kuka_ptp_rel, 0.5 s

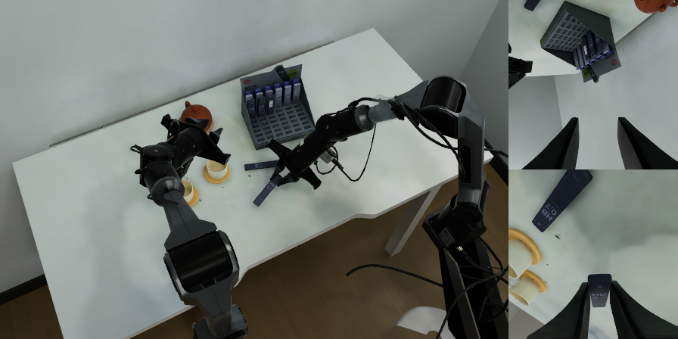R joints 47 111 -61 47 21 48, 303 10 61, 17 51 -84, -79 -44 -43, 17. L joints 9 86 -60 -70 46 -77, 381 147 259, 51 -70 -50, 85 49 17, 31. Camera -250 365 1123, 48 -25 -84, -46 -89 0

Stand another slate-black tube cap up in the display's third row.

R: PTP_REL {A1 -1.14, A2 -5.96, A3 7.06, A4 1.09, A5 -14.92, A6 -14.63}
R: GRIP(1.9)
L: GRIP(30.9)
